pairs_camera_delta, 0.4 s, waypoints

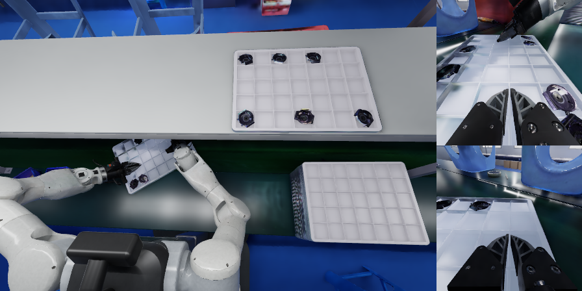R -235 -39 1065, -38 -43 82, 85 -50 13, 3. L -429 108 1021, 75 -19 64, 49 80 -34, 3. Camera 973, -6 -36 -93

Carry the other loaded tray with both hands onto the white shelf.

R: position x=-1 y=-3 z=-8 rotation rx=-0.1 ry=-0.1 rz=-0.1 grip=-3 | L: position x=-1 y=-3 z=-8 rotation rx=+0.0 ry=+0.1 rz=+0.1 grip=-3
